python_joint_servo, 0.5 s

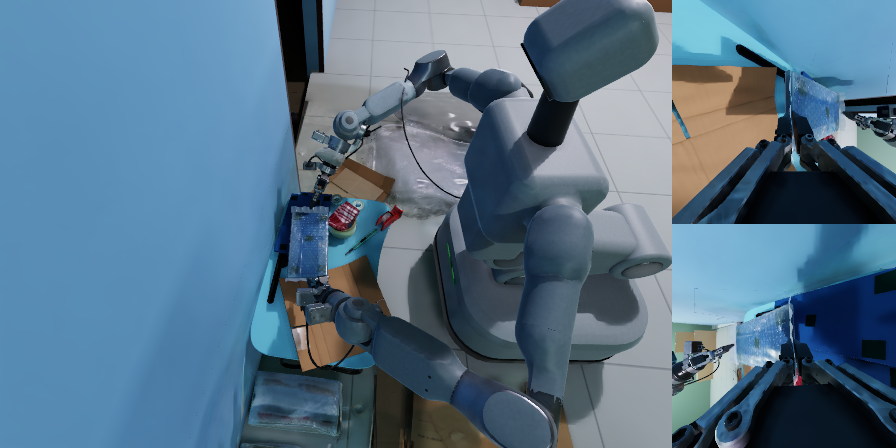R joints -25 28 -25 98 126 -35 15, 523 -145 106, 40 64 -65, 1 -72 -70, 4. L joints 4 -25 53 -102 -133 22 -13, 518 129 109, 44 -62 -65, 1 -71 70, 4. Camera 433 573 1082, 0 -55 -83, -100 -1 0
right.servo_j([-0.435, 0.496, -0.443, 1.709, 2.191, -0.604, 0.270])
right.gripper.move(0.004)
left.servo_j([0.061, -0.429, 0.929, -1.776, -2.314, 0.390, -0.223])
left.gripper.move(0.004)

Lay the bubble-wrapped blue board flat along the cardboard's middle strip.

right.servo_j([-0.325, 0.702, -0.585, 1.737, 2.149, -0.603, 0.362])
right.gripper.move(0.000)
left.servo_j([0.293, -0.036, 0.894, -1.972, -2.278, 0.240, -0.036])
left.gripper.move(0.000)
